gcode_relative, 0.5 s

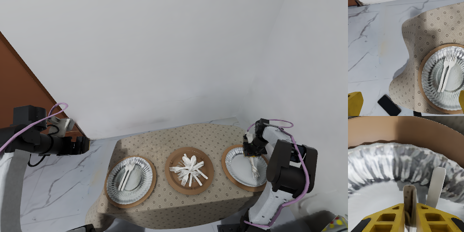R 336 -449 42, 7 -1 -100, -9 -100 0, 10. L 279 360 303, 47 2 -88, 2 -100 -1, 94. Camera -47 -26 795, 69 -2 -73, -5 -100 -2

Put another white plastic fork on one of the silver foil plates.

T1 G91 G1 X0.7 Y-0.1 Z43.9 A-0.2 B-0.1 C0.0 S22.4
T2 G91 G1 X0.0 Y0.0 Z0.0 A0.0 B0.0 C0.0 S94.4
